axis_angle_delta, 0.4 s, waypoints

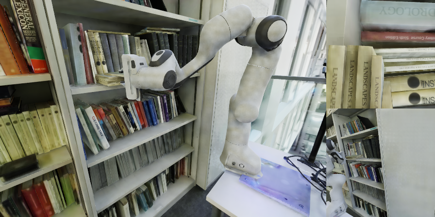R 435 399 481, 99 10 -4, 4 2 100, 38. Camera -205 783 573, 66 -68 -33, -72 -69 -1

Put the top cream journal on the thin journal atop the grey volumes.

position: 0.4 -5.0 0.4; rotation: 0.23 -0.37 0.90 4.4; gripper: 4.1
